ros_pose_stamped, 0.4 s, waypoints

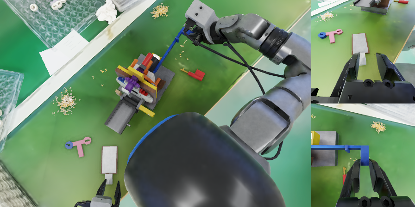R 256 -293 113, 57 13 -81, 23 -97 1, 16. L 109 173 40, 54 -67 -51, -78 -63 -1, 33. Camera 91 14 765, 14 -13 -98, -69 -72 0
right_pose: {position: {x: 0.2558, y: -0.2929, z: 0.1127}, orientation: {x: -0.945, y: -0.111, z: -0.307, w: 0.030}}
right_gripper: {position: 0.0159}
left_pose: {position: {x: 0.1094, y: 0.1732, z: 0.0396}, orientation: {x: 0.782, y: -0.378, z: 0.448, w: 0.211}}
left_gripper: {position: 0.0330}

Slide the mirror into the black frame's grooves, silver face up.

right_pose: {position: {x: 0.2558, y: -0.2929, z: 0.1127}, orientation: {x: -0.945, y: -0.111, z: -0.308, w: 0.031}}
right_gripper: {position: 0.0000}
left_pose: {position: {x: 0.1019, y: 0.1936, z: 0.0411}, orientation: {x: 0.807, y: -0.340, z: 0.444, w: 0.188}}
left_gripper: {position: 0.0342}
